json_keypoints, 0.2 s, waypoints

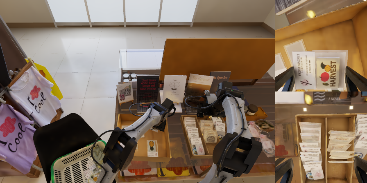R 383 -358 187, 26 3 -97, -2 -100 -3, 88. L 380 -67 101, 31 4 -95, -34 -93 -15, 76. Camera -51 53 876, 67 -4 -74, -4 -100 2
{"right": {"points": [351.7, -360.9, 303.1, 383.6, -304.1, 188.9, 381.7, -411.7, 185.5]}, "left": {"points": [343.2, -72.4, 214.7, 363.6, -112.1, 93.4, 396.2, -22.7, 107.8]}}

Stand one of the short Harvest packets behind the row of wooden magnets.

{"right": {"points": [353.3, -348.8, 314.4, 386.6, -287.6, 202.7, 381.0, -395.6, 194.5]}, "left": {"points": [338.9, -76.8, 236.2, 375.0, -115.1, 119.3, 418.0, -39.1, 142.6]}}
